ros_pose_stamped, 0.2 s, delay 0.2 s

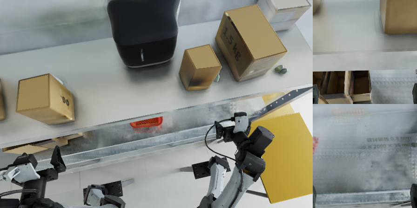R 188 -356 222, 82 -1 -57, -3 -100 -3, 98. L 180 366 392, 95 6 -31, 4 -100 -7, 98. Camera 50 1 983, 35 -7 -93, -20 -98 0
right_pose: {position: {x: 0.1877, y: -0.3560, z: 0.2215}, orientation: {x: -0.885, y: 0.021, z: -0.465, w: 0.005}}
right_gripper: {position: 0.0982}
left_pose: {position: {x: 0.1797, y: 0.3658, z: 0.3924}, orientation: {x: -0.809, y: 0.005, z: -0.586, w: 0.042}}
left_gripper: {position: 0.0982}

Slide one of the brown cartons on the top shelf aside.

left_pose: {position: {x: 0.1994, y: 0.3290, z: 0.4563}, orientation: {x: -0.786, y: 0.031, z: -0.618, w: -0.020}}
